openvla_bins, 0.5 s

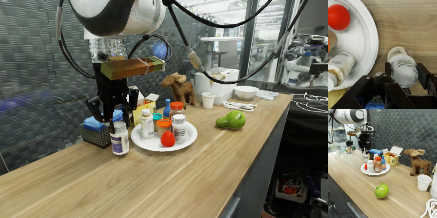R -119 47 450, 4 93 37, -67 30 -68, 39. Camera 298, -3 -93 -37

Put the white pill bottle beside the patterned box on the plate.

179 110 156 128 128 128 1
